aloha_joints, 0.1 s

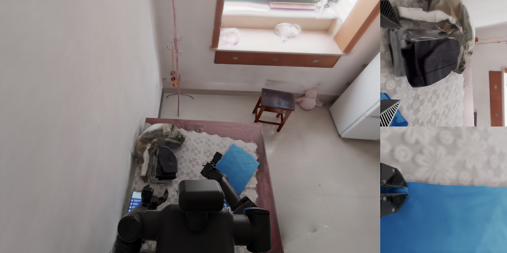R joints -22 -9 37 -71 -75 17 -69, 475 -136 32, 34 -25 -91, -57 -82 1, 9. L joints 58 11 5 -143 8 23 -3, 276 223 206, 82 -14 -56, -16 -99 1, 103. Camera -114 24 1466, 56 2 -83, 6 -100 1
[1.005, 0.198, 0.090, -2.495, 0.140, 0.394, -0.060, 1.00, -0.379, -0.151, 0.643, -1.244, -1.316, 0.293, -1.200, 0.09]

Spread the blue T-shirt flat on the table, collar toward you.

[1.005, 0.198, 0.090, -2.495, 0.140, 0.394, -0.060, 1.00, -0.381, -0.150, 0.643, -1.244, -1.313, 0.291, -1.197, 0.00]
